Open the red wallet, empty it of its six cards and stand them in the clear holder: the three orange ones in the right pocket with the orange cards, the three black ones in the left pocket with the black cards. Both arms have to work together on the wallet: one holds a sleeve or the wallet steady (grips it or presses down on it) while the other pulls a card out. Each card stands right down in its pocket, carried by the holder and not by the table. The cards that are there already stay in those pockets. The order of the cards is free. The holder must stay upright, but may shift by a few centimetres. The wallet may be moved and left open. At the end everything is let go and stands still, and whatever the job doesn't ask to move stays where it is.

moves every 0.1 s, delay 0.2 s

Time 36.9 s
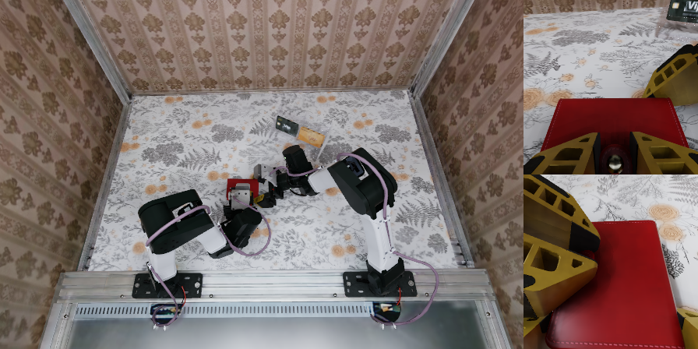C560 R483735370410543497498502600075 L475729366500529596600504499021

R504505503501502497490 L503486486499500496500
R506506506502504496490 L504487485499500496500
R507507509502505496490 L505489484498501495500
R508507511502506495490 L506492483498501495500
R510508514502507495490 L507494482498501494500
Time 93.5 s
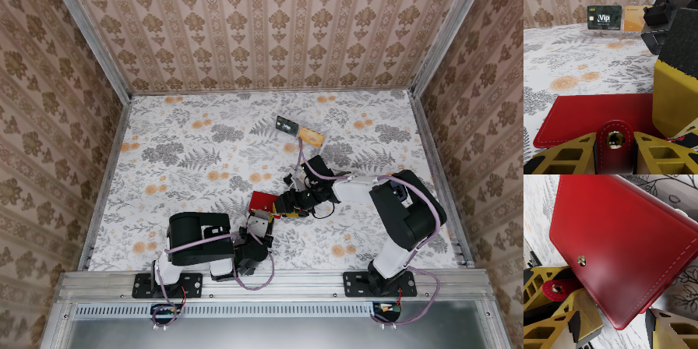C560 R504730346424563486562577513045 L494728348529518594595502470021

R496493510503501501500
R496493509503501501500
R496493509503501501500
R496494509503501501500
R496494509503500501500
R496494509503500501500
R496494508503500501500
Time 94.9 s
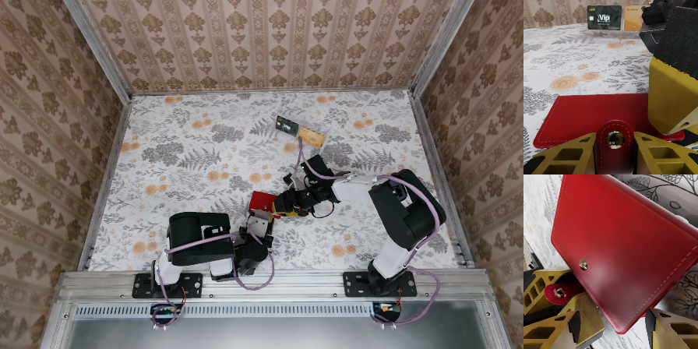C560 R504730347424563486562578513045 L494728348529518594595502470021

R497493506
R496493507
R497493508
R498494507
R499496506
R499496505
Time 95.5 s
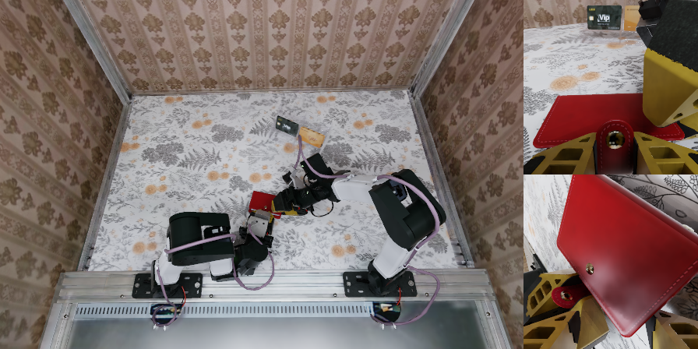C560 R503729348423563487561578514045 L494728348529518594595502470021

R499496505
R499496505
R499496506
R499496505
R499497505
R500497504
R500497504
R500497504
R500497504
R500497504
R500497504
R500498503
R500498503
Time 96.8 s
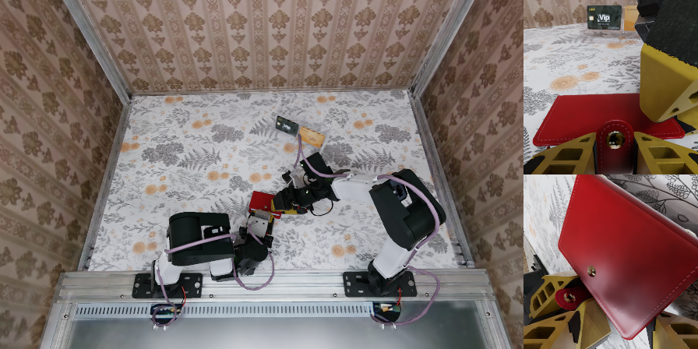C560 R503728349423563487561578514045 L494728348529518594595502470021

R499498502
R499498502
R499498502
R500498503
R500498503
R499499502
R499499502
R499499502
R499499502
R498495502
R498492503
R497489504
R497487504
R495484505502500501515
R493480506502500502515
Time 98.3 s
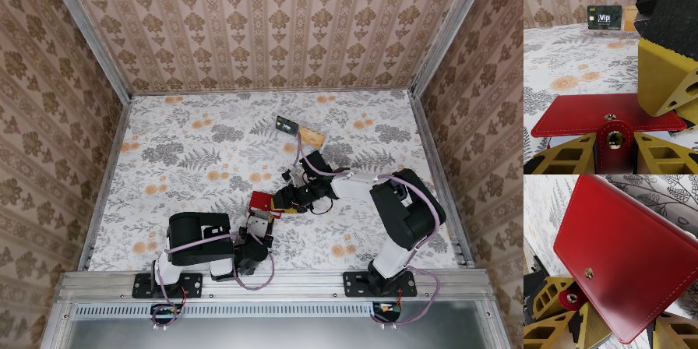C560 R503728349424564487563577513045 L494728348529518594596502471021

R491478506502500502508
R491477505
R490474507502500502526
R488472508502499503526
R489473508501499502513
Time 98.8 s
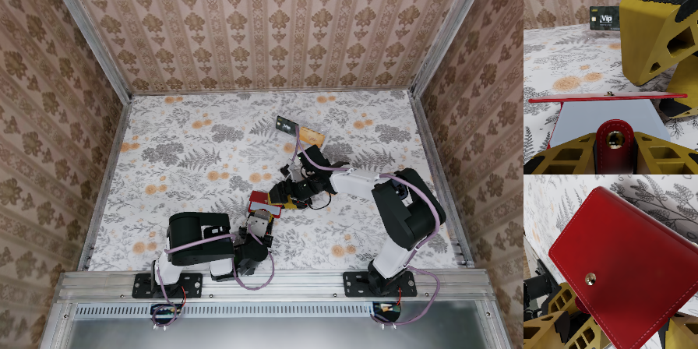C560 R502724352425565488563576513066 L493728348528518594596502471021

R490476507
R491481504501499503500 L502500499
R492487502501499504500 L503500498
R493491500501499504500 L504501498
R493491500501499504500 L504501498
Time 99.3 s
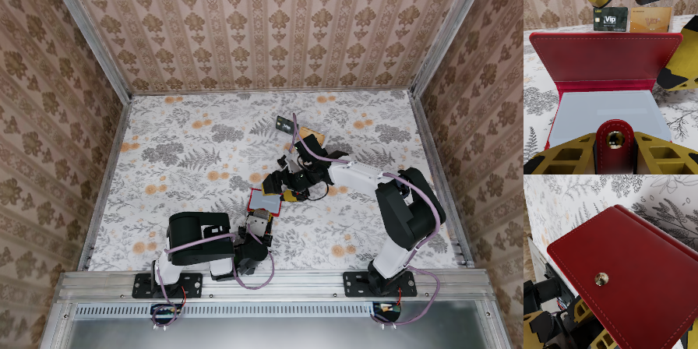C560 R500717355425566488564575513085 L493728348526517595596502473021

R493491500501499504500 L504501498
R493491500501499504500 L504501498
R493491500501499504500 L504501498
R493491500501499504500 L504501498
R493491500502498504500 L503502498
R494491500502498504500 L503502498
R494492500502498504500 L503502498
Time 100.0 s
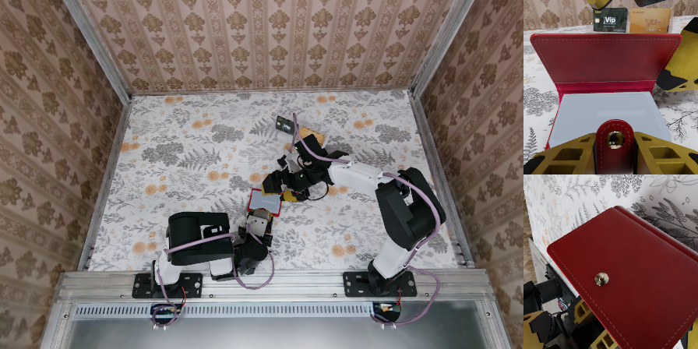C560 R500717356425566488565575512085 L493728348526517595596502473021

R494492500502498504500 L503501498
R494492500502498504500 L503502498
R493488508502498504509 L503503498498502501490
R493484516502498504509 L503504498496502501490
R496488525502498503500 L503505498495502502490
R504498528 L502507498494502503490
R513518523496499498500 L498508500495499504490
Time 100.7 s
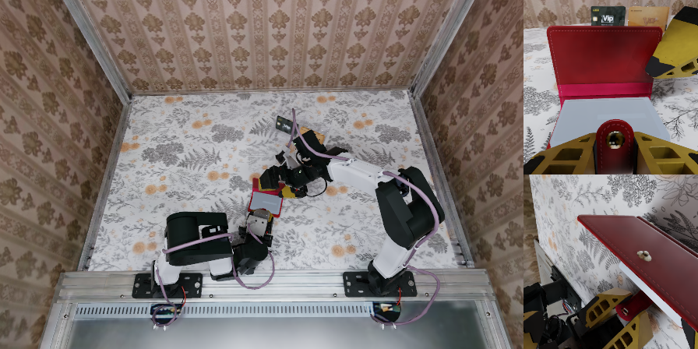C560 R497713359423563490562577515094 L494728348528519594596501471021

R520531521494500495500 L496509501495497504490
R518529510493500495500 L495508502496496504490
R515528505494499496500 L494507503497496503490
R514527501495499496500 L493506503497496503490
R513527503495499496500 L493505504497496503490
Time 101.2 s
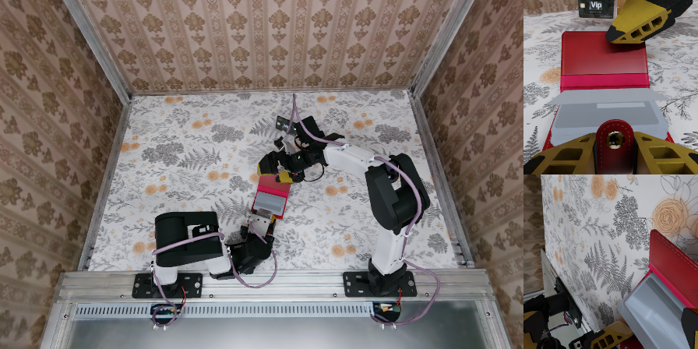C560 R497714370421561491559579518094 L495729347532526591594501467021

R514527503495500496500 L493504505497495503490
R513524504495500497500 L494504505498495503490
R513521503496500497500 L493504504498495503490
R511517501496500497500 L492503505499495503490
R511517500496501497500 L492502505499495502490
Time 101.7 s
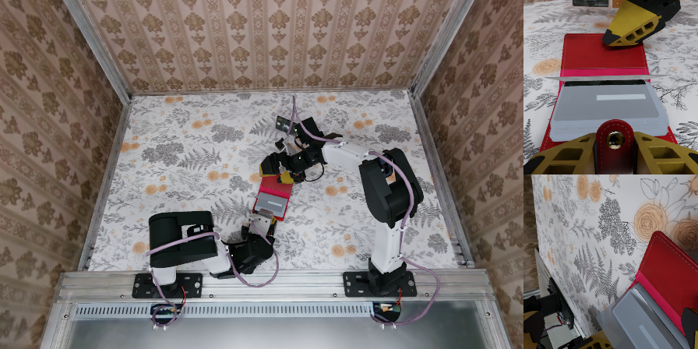C560 R498719373422562489560578518094 L496731346533531589594500465021

R511517501496501497500 L492502506499494502490
R512519502496501497500 L492502506499494502490
R512520503496501498500 L492502507499494503490
R512518502496501498500 L492501507500494502490
R511515500497500498500 L492500507501494502490
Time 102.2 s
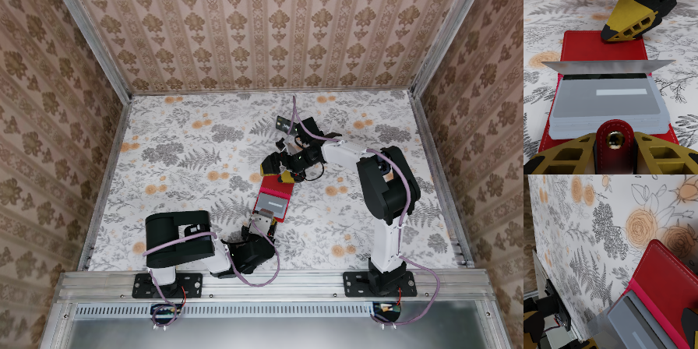C560 R499722374422562489560578517094 L496732345533535588593500464021

R510512499497500498500 L492499507502494502490
R509511498497500498500 L492499507502494502490
R509512498496500497500 L492498507502494502490
R510513497496501497500 L492498507502494502490
R510513497496501497500 L492498507502494501490
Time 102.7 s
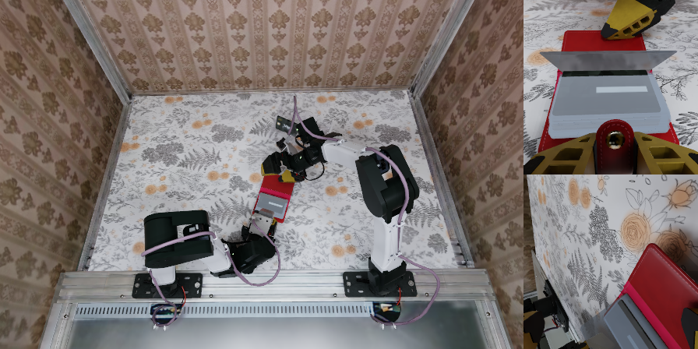C560 R499722375422562489559578518094 L496733345533536587593500464021

R510514495495501497500 L492498507502494501490
R511514495495501497500 L492498507502494501490
R510514496495501497500 L492498507502494501490
R511514496495501497500 L492498507502494501490
R510513495495501497500 L491498507502494501490
R510513495495501497500 L492498507502494501490
R510514495495501497500 L492498507503494501490
R511514496495501497500 L492498506503494502490
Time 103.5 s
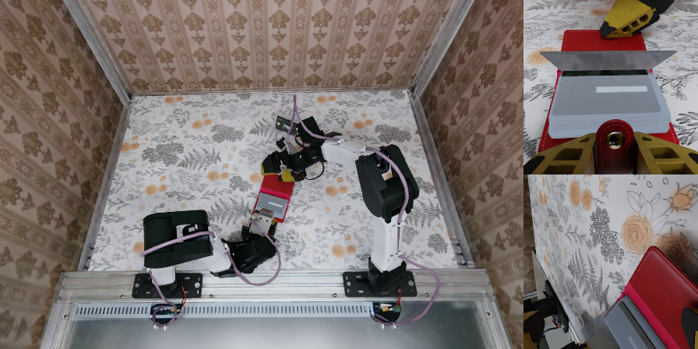C560 R499722376422561490559578519094 L496733345533537587593500465021

R510514496495501497500 L493498505503496502516
R509514496495501497500 L494499504503497502516
R508514496495501497500 L496499503503498501514
R507514497495501497500 L497499502503499501500
R507514497495501497500 L498499501
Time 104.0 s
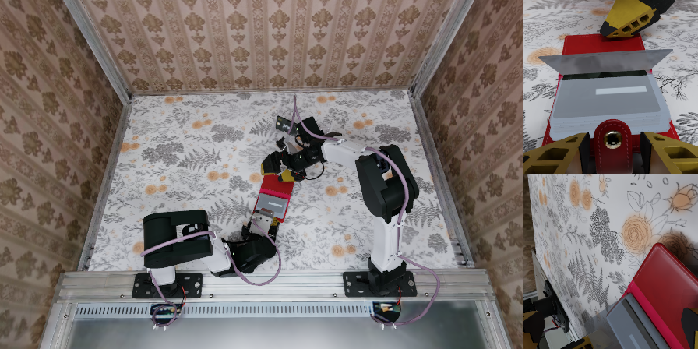C560 R499722376422561490559578519094 L496733345533537587594500465035

R507514497495501497500 L499499500503501501500
R507514497495501497500 L499501500501500502500
R507513497495501497500 L498503501500500502500
R508513498495501497500 L497505501499499503500
R509513497495501497500 L497506502498498504500
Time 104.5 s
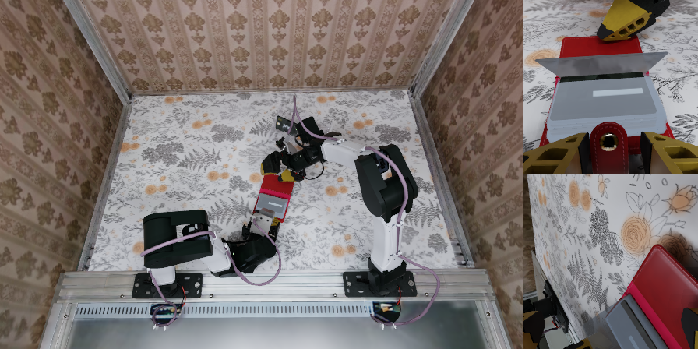C560 R499723376422562490559578518094 L497732345534536587593500464035

R509513496495501497500 L496507502498498504500
R509514495495501497500 L496506503497497503500
R509514495495501497500 L495506503497497502500
R509514496495501497500 L496505504497496502500
R509514495495501497500 L496503504498496501500
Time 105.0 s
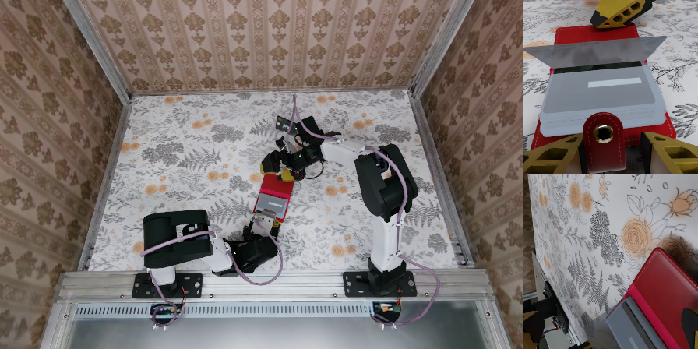C560 R499722376422561490559578519094 L497735345534541585593502462035

R509514495495501497500 L496501504499497501500
R509514495495501497500 L495500504500497501500
R509514496495501497500 L495500504501497501500
R509514495495501497500 L495500504501497500500
R507513494495501497500 L496500504501497500500
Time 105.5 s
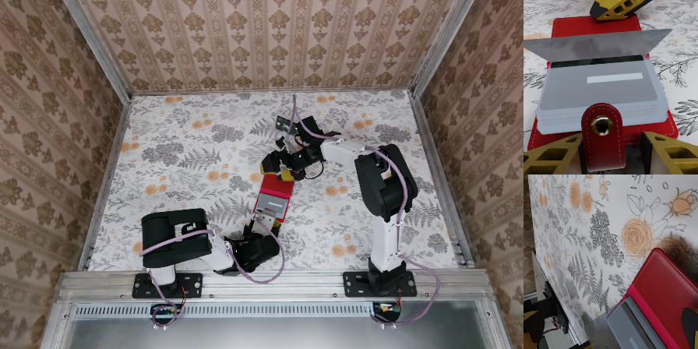C560 R499722376422561490559578519094 L497736345533544584593501463035

R507512494496501497500 L496500504501497500500
R507512494496501497500 L496500504501497500500
R508512495496501497500 L496500504501497500500
R508512495495501497500 L495500504501497500500
R508512495496501497500 L496500504501497501500
R507512494496501497500 L496500503
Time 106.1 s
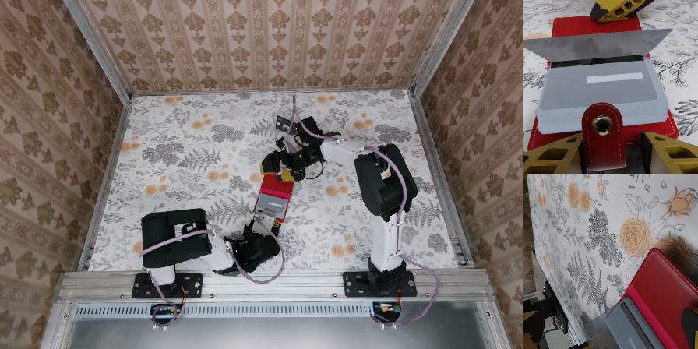C560 R499723376422562489559578518094 L497736345533544584593501463035

R507512494495501497500 L497500502
R507512495495501497500 L496500502
R508512495496501497500 L496500502
R507512495496501497500 L496500502
R507512494495501497500 L496500502
R507512495496501497500 L496500502
R508512495496501497500 L497500502
R508512495495501497500 L496500502
R507512495496501497500 L496500502
R507512494496501497500 L496500502501495501500
R507512494495501497500 L495500502501493501500
R508512495495501497500 L494500502502490501500
